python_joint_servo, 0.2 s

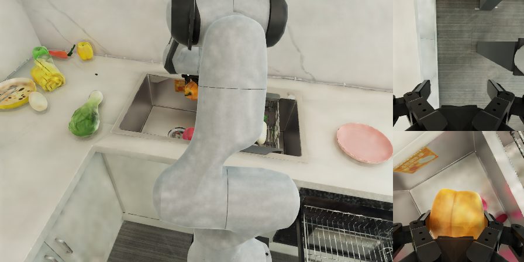R joints -81 35 7 -111 3 158 -5, 191 -894 283, 14 -18 -97, -87 44 -21, 69. L joints 0 -40 0 -153 -1 112 44, 329 249 542, -1 -1 -100, -100 -2 1, 85. Camera 4 -4 1006, 13 -67 -73, -98 -20 1
right.servo_j([-1.413, 0.612, 0.123, -1.940, 0.044, 2.764, -0.095])
right.gripper.move(0.069)
left.servo_j([0.002, -0.700, 0.000, -2.664, -0.010, 1.948, 0.772])
left.gripper.move(0.085)

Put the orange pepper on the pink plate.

right.servo_j([-1.453, 0.626, 0.102, -1.908, 0.045, 2.746, -0.040])
right.gripper.move(0.030)
